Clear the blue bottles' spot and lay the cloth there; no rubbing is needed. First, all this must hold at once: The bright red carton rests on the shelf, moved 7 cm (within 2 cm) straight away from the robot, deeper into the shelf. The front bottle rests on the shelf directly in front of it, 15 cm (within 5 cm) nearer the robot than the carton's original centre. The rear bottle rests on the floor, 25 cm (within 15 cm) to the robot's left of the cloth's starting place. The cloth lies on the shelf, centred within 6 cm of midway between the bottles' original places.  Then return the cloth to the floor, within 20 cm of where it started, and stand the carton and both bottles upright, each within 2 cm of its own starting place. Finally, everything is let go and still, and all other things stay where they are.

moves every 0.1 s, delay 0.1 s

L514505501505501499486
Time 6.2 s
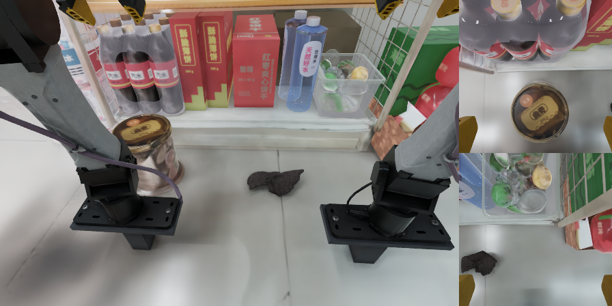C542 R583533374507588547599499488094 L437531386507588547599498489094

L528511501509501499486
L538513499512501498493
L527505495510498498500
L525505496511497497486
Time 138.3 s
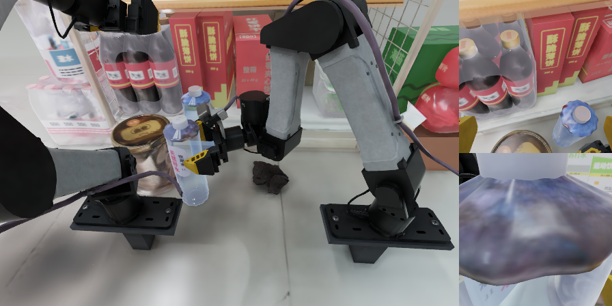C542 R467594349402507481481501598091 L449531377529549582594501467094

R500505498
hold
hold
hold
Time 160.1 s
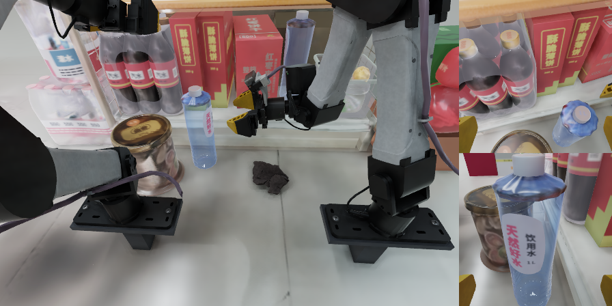C542 R495589382403516518518501598093 L449531377529549582594501467094

R499507495497499499500
R500504496
R501503497
R501502498
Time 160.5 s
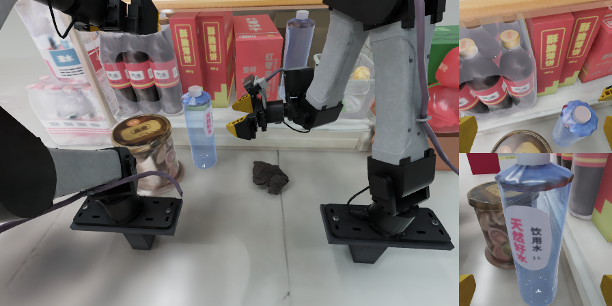C542 R494591381403517517517503598093 L449531377529549582594501467094

R501502498
R501502498
R501502498
R501501498
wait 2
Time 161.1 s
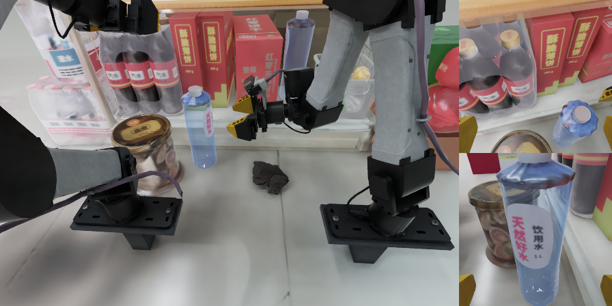C542 R494592380403518516517503598093 L449531377529549582594501467094

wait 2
R485503503501500503500
R471507505501499507500
R467512507498500507500
R467509513496503504500
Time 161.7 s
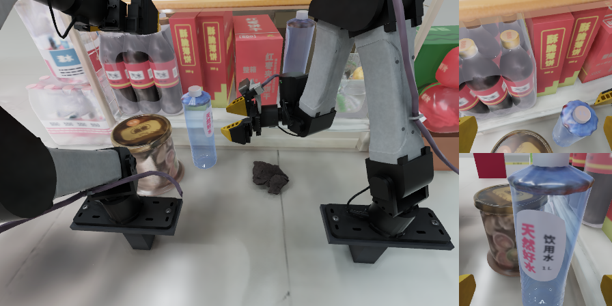C542 R489593378401512512512500599093 L449531377529549582594501467094

R470502517497505502500
R471497518500505502500
R476497518500506502500
R484498516500506501500
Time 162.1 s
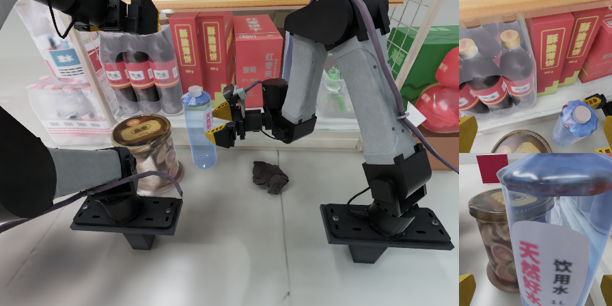C542 R479595379401510511511503599093 L449531377529549582594501467094

R486497515500505501500
R487496513501504501500
R486497512501504501500
R487498511500503500500
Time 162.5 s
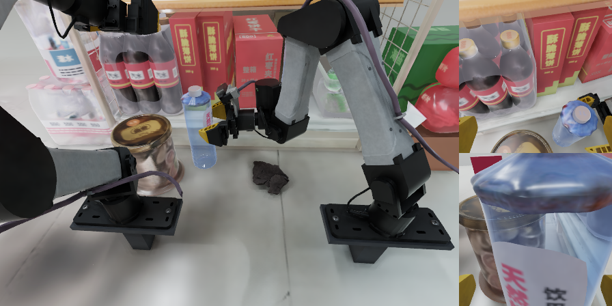C542 R475595381401509513514503599093 L449531377529549582594501467094

R487499510
R488498510
R488498509
R491498509
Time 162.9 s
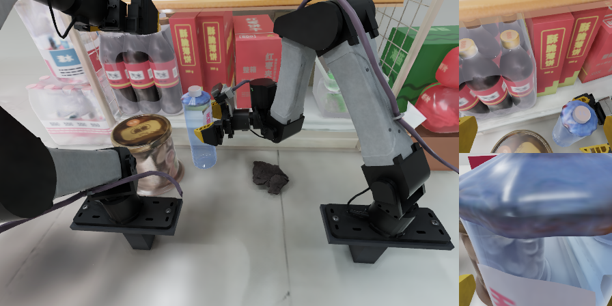C542 R472595382401510514514504599093 L449531377529549582594501467094

R493498508
R495498508
R495498508
R495498508
R496498508
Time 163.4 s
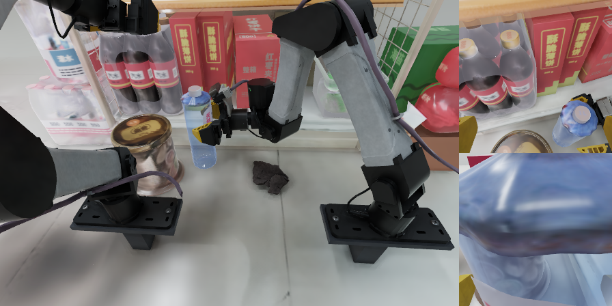C542 R471595382401510514514504599093 L449531377529549582594501467094

R498498506
R499499505
R500500504
R500500503
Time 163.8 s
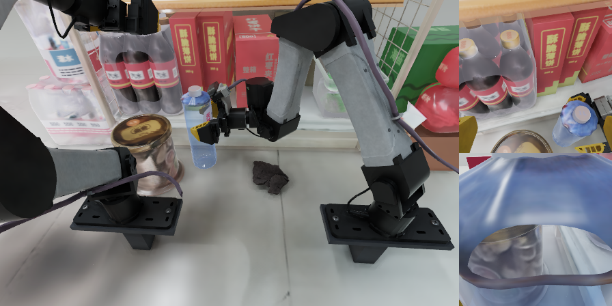C542 R470595383402509515515504599093 L449531377529549582594501467094

hold
hold
hold
R500500500501500500460
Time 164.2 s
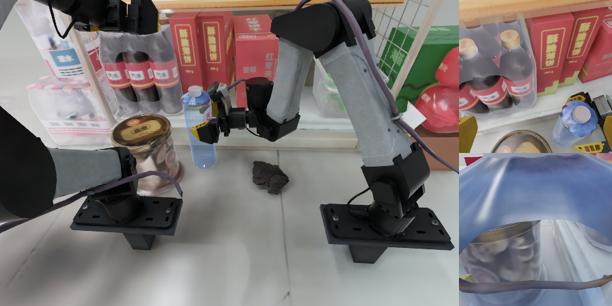C542 R470595383402510515516504599093 L449531377529549582594501467094

R500500500501500500460
R500500500500500500460
R500500499500499500460
R500500499501499500460
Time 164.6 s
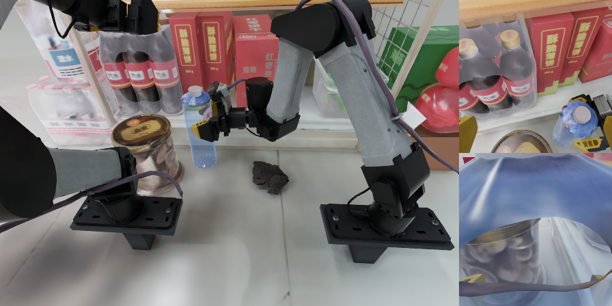C542 R470595384402510516516504599077 L449531377529549582594501467094

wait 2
R501481500
R501461500
R508442499501502501490
R514424498503505504490
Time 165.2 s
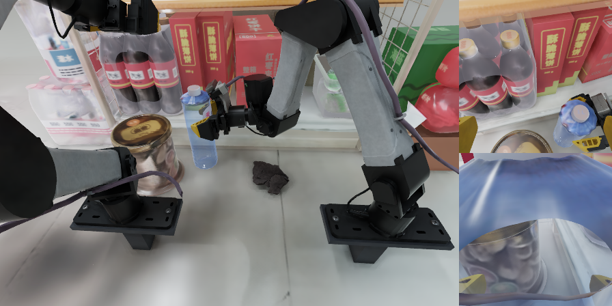C542 R470595384403516516517507598077 L449531377528549582594501467094

R511426498508503508490
R503428502512501511490
R515417505515505512490
R515422504514505512490
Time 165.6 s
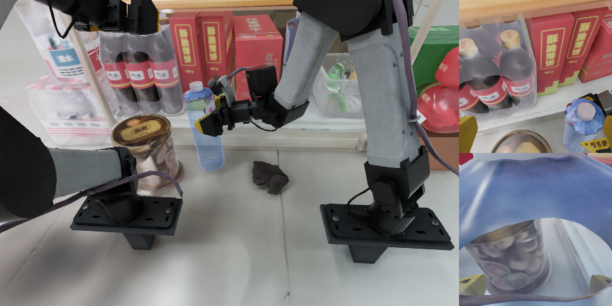C542 R474591381405523519522513597077 L449531377528549582594501467094

R511425504515503513490
R519417506516506513490
R518425503514505511490
R513428503514503512490
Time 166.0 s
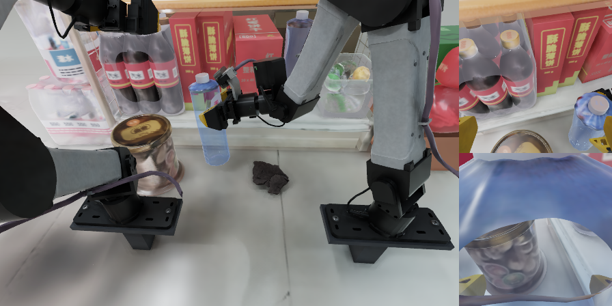C542 R479586381406523525529513595077 L449531377528549582594501467094

R516427505516506512490
R527427502514509511490
R525430502514508511490
R527426504516510512490
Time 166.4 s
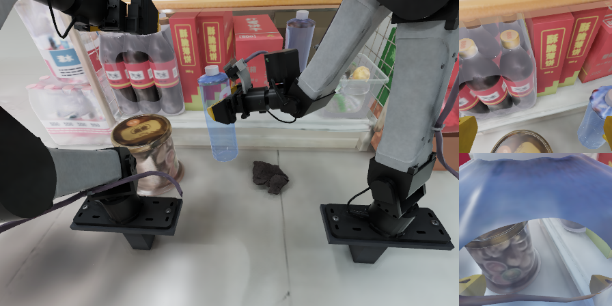C542 R485580381408523533536512593077 L449531377528549582594501467094

R518433504516507511490
R527436502515510510490
R534437502515513510490
R538438502514514510490
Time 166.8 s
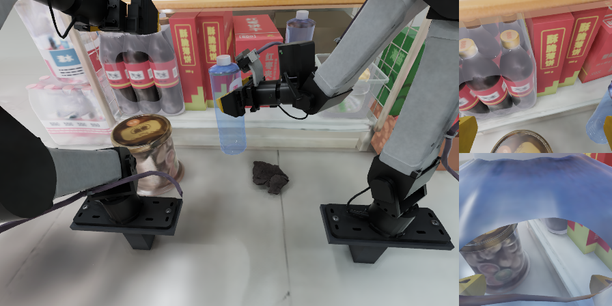C542 R492575381412522542545510589077 L449531377528549582594501467094

R541439504515517510490
R543442504516518509490
R537446503516516509490
R539449504516517508490
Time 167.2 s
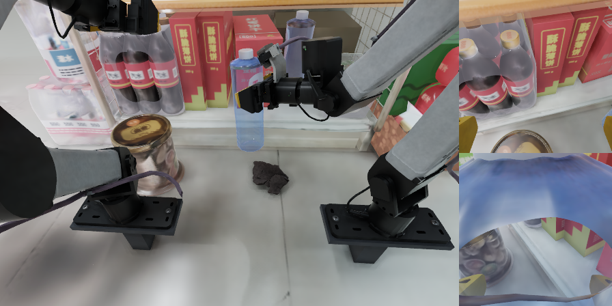C542 R505572381421522557560508580077 L449531377528549582594501467094

R541451504516519508490
R538451503516517508490
R540451505517518507490
R542451504517519507490
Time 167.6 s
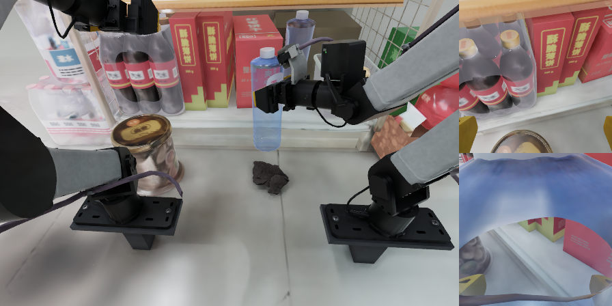C542 R517572381432522570573507568077 L449531377528549582594501467094

R538452504517517507490
R539452504517518507490
R538452504516517506490
R538453503517517506490
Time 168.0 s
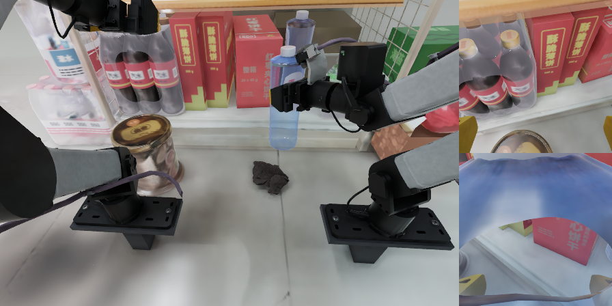C542 R529572381446522581584505554077 L449531377528549582594501467094

R526452504517512506490
R522452504517510505490
R520453502517509505490
R520453502517509505490
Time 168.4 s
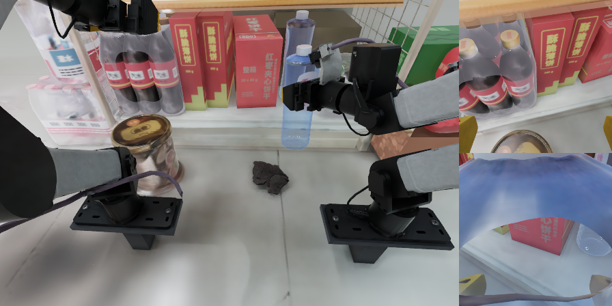C542 R537571382457522587590504544077 L449531377528549582594501467094

R519453502517508505490
R517454503517507504490
R515455502517507504490
R513455502517506504490
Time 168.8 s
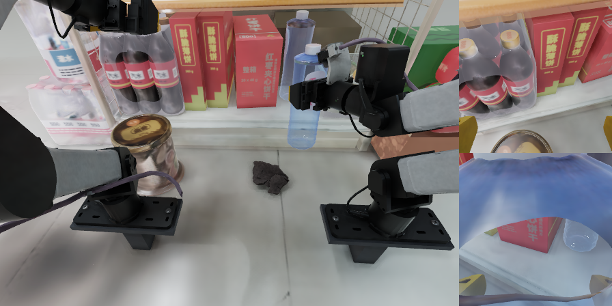C542 R541571382462521590593504538077 L449531377528549582594501467094

R513455502517506504490
R514454502517506504490
R511454502517505504490
R508455502517504503490
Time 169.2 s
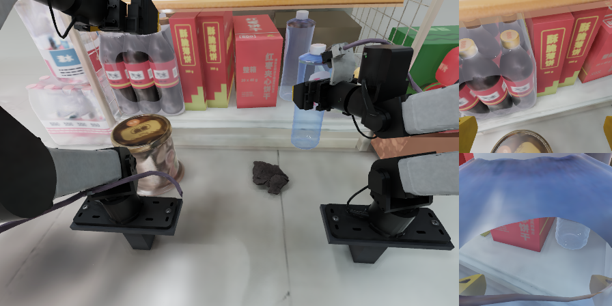C542 R544571382466521592594504534076 L449531377528549582594501467094

R505455502516503503490
R505455502516502503490
R504454502517502504490
R504452502518502504490
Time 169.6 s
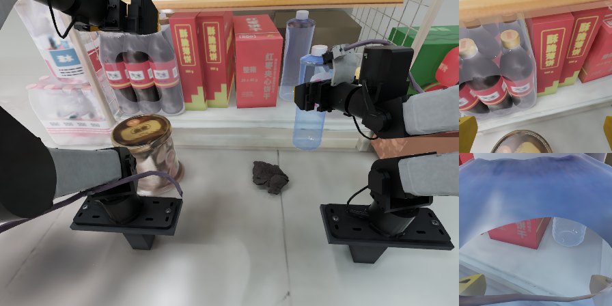C542 R545571382468522592595504532076 L449531377528549582594501467094

R503456502516501503490
R503468502511501502490
R501480502506501501490
R499485502504500501490
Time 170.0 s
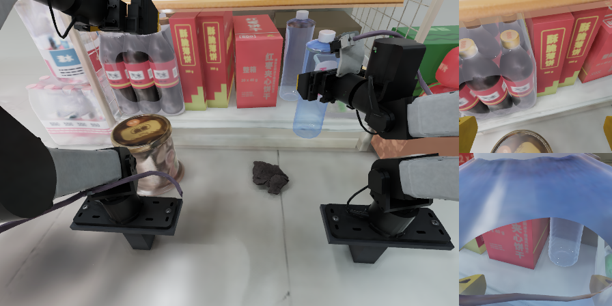C542 R546564382469511594595503531076 L449531377528549582594501467094

R499485502504500501490
R499486502504500501490
R499488502504500500490
R499491501
